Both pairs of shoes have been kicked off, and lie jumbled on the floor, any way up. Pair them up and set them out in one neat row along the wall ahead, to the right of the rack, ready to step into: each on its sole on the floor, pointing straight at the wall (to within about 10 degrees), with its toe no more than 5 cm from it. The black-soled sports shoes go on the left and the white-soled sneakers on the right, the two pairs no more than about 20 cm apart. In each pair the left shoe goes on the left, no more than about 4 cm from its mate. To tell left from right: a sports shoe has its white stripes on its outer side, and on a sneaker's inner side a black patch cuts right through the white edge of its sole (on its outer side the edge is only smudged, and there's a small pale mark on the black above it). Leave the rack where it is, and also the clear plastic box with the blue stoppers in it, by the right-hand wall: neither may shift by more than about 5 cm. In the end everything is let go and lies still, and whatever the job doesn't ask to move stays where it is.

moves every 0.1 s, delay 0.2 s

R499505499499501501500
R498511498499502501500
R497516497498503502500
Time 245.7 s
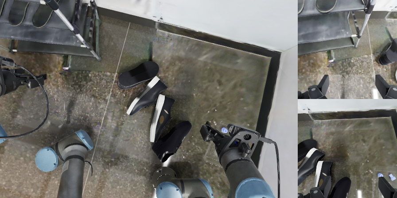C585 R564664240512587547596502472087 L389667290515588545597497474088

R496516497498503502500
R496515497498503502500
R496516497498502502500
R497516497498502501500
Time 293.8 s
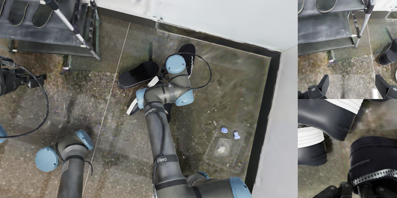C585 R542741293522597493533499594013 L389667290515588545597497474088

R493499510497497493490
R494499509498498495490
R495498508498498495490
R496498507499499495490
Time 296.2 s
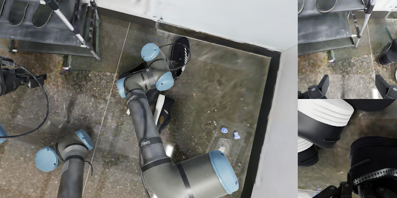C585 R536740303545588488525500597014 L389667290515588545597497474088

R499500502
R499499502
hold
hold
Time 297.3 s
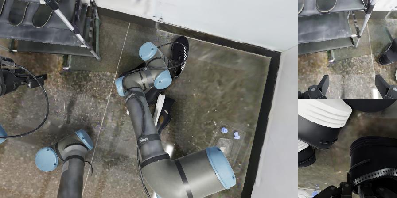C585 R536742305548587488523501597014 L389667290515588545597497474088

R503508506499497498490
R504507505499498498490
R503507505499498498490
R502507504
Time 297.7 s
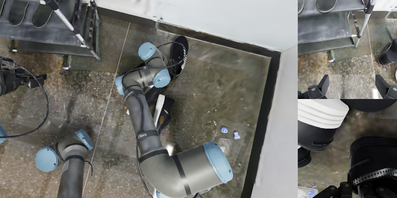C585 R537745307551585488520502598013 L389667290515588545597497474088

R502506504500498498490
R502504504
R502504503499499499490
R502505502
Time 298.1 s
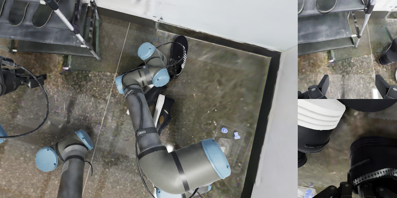C585 R538747308553584489518502598013 L389667290515588545597497474088

R502504501
R502504501500499500490
R501504501
R502504501
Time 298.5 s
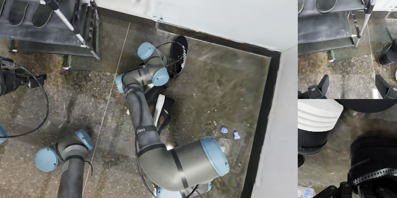C585 R538748309554584488517503598013 L389667290515588545597497474088

R501503501
R501503500
R501503501
R502503501
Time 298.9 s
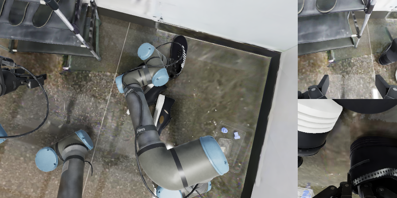C585 R538749309554583489517503599013 L389667290515588545597497474088

R502503501500500499490
R502502501
R501502500
R500502500
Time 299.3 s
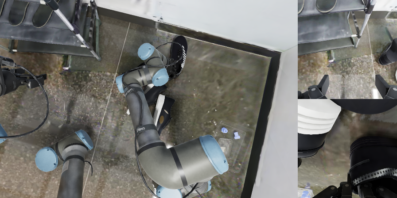C585 R539750310554583489517502599013 L389667290515588545597497474088

R500503500
R500503500
R500503500
R500502500
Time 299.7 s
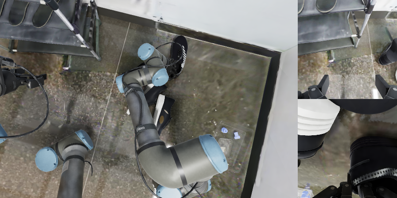C585 R539751310555583489517502599013 L389667290515588545597497474088

R500502500499500500537
R501501500500500500537
R501501500500500500537
R501501499500500500525
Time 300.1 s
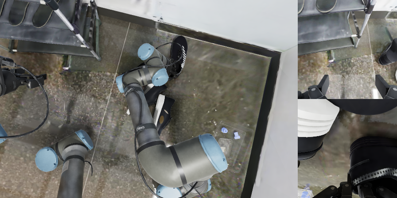C585 R539752310555583489517503599019 L389667290515588545597497474088

R500499500500500500513
hold
hold
hold
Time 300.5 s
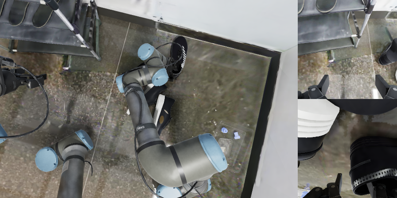C585 R539752310555583489517503599050 L389667290515588545597497474088

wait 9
R498497500
R496494500
R493490501
R491487502
R491486502500499500500
R493490501
R493490501499497502500
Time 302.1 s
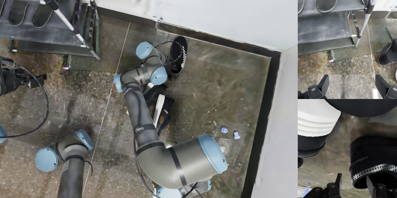C585 R537748310555583489517503599050 L389667290515588545597497474088

R493488501498496503500
R492485500498495504500
R494490500499497502500
R497491498498493505500
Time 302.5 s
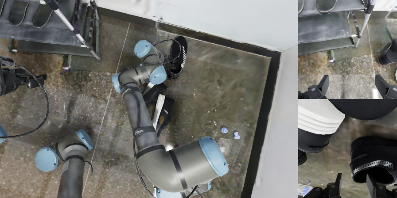C585 R534744311553584489513504599050 L389667290515588545597497474088

R498491496496488507500
R501490493494484510500
R502492492494483511500
R504493492494483512500
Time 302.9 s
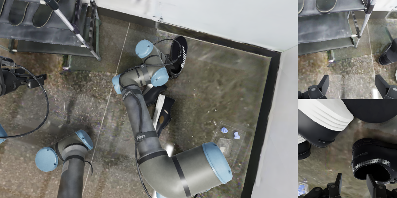C585 R533740310548587492501508600050 L389667290515588545597497474088

R503492492494483512500
R504493492495483511500
R504494492495482511500
R504496491496481511500
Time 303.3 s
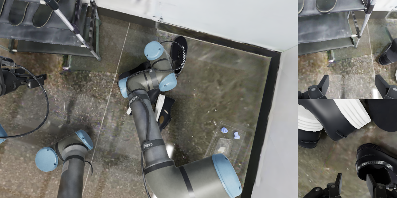C585 R534737307536593494478515596050 L389667290515588545597497474088

R504497491497481511500
R505499490498481511500
R506500490499481511500
R506501489499481510500
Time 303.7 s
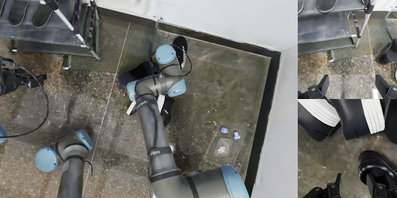C585 R535735304523597497453514587050 L389667290515588545597497474088

R505501489499481510500
R505501489499481510500
R505500489500481511500
R506500489502481510500
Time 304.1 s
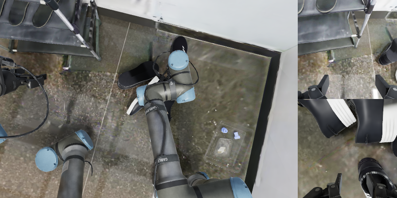C585 R537736300510599500432507573050 L389667290515588545597497474088

R505500490503481510500
R505501490503480509500
R505501490503480509500
R506501489504481509500
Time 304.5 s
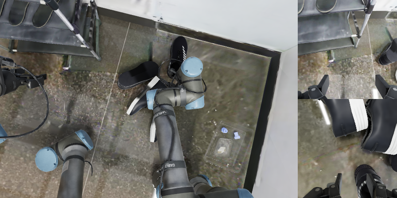C585 R539735296497600503416496554050 L389667290515588545597497474088

R506500489504481510500
R505500489505481510500
R505500490505481509500
R505501490507482508500
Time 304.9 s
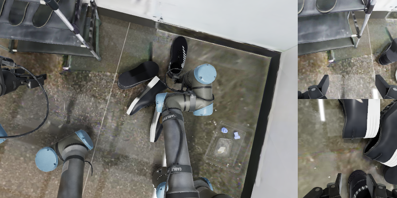C585 R541735293484599505406483530050 L389667290515588545597497474088

R506500490507482508500
R505500489508482509500
R505500489508482509500
R505501490509482508500
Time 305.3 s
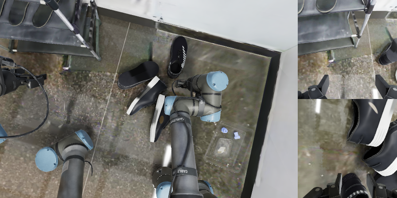C585 R543735289471595508405471506050 L389667290515588545597497474088

R506501490509482508500
R506500490510482508500
R505501489510482508500
R505501489511483508500
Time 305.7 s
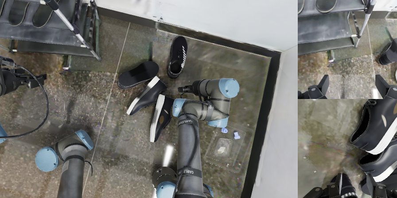C585 R545735285459590511410461480050 L389667290515588545597497474088

R505502489512484508500
R506502489513485508500
R505502490513485507500
R505501490513485507500
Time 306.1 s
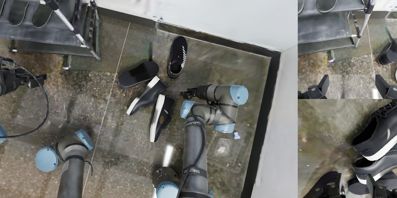C585 R547735282447584514422457455050 L389667290515588545597497474088

R505501489513484507500
R505502489513485507500
R505502490513486507500
R503502493509491505500
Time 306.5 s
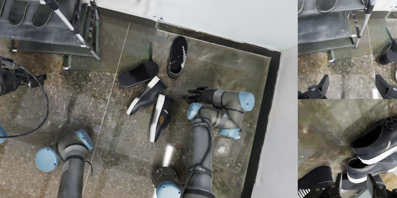C585 R549735278437576516437461433050 L389667290515588545597497474088

R502503493509492504500
R501504494509492504500
R501504494509491504500
R501505495508492504500
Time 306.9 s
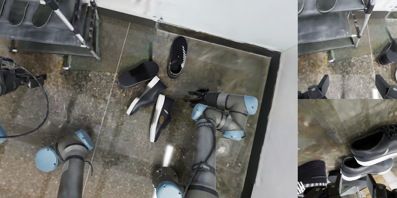C585 R550735275430569517449467421050 L389667290515588545597497474088

R500504495509494504500
R500505495509494504500
R500505495508495503500
R500505496506495503500
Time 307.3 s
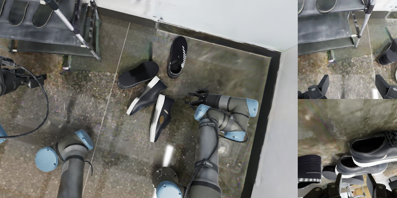C585 R550736273424563518458475413050 L389667290515588545597497474088

R500504497506496503500
R499504497505496503500
R500503498505496502500
R500504497504497502500
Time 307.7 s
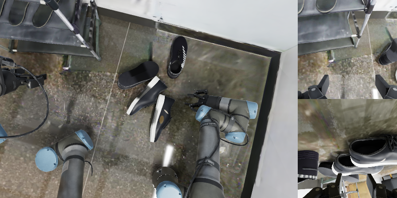C585 R550737272421559518465481408050 L389667290515588545597497474088

R500503498504497502500
R500503498504498502500
R500503497503498501500
R500503498503498501500
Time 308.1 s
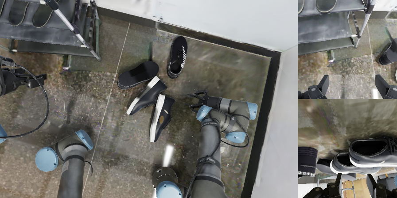C585 R550738271419555519469486406050 L389667290515588545597497474088

R500504497503497502500
R500504498504497502500
R500503498504497502500
R500502498504498501500
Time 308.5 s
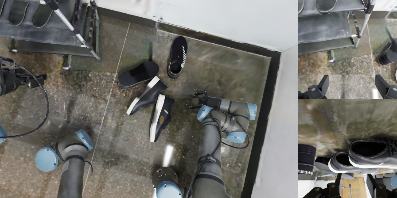C585 R550739270417553518472490404050 L389667290515588545597497474088

R500503498503498502500
R500503498503498502500
R500503499502498501500
hold
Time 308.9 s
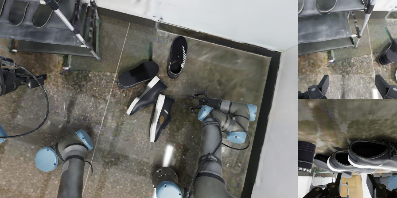C585 R550739270416551519475495403050 L389667290515588545597497474088

hold
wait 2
R497505500
R495509501
R492513501
